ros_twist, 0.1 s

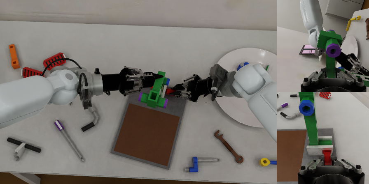R 608 -79 36, 15 69 -71, 98 -20 0, 18. L 564 -26 212, 24 -96 -17, -29 10 -95, 22. Camera 113 -1 1092, 42 3 -91, 8 -100 0

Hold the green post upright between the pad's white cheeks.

right_twist: {linear: {x: 0.002, y: 0.004, z: -0.002}, angular: {x: -0.01, y: 0.01, z: 0.03}}
right_gripper: {position: 0.000}
left_twist: {linear: {x: 0.000, y: 0.000, z: 0.000}, angular: {x: 0.00, y: 0.00, z: 0.00}}
left_gripper: {position: 0.000}
